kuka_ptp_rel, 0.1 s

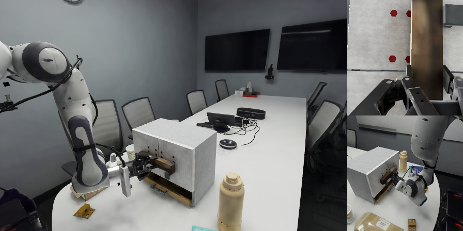R joints 7 50 -5 -127 -145 94 89, 624 -128 201, 85 -53 -1, -2 -1 -100, 43. Camera 64 -586 664, 81 50 -30, 51 -86 -3

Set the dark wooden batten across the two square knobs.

PTP_REL {A1 0.03, A2 0.12, A3 -0.02, A4 0.11, A5 0.03, A6 0.01, A7 0.03}
GRIP(2.7)
